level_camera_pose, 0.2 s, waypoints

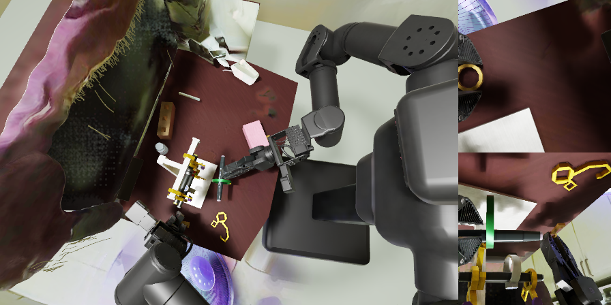R -15 741 127, -84 46 -29, -49 -87 4, 14. L -187 812 -21, -16 96 21, 64 -6 77, 32. Camera 859, 0 97 26, 100 0 0
R496685282416546471451413504014 L453703245484596521564494577032

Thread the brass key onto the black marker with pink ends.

R496685282416546471451413504000 L458699244488591539574483565000
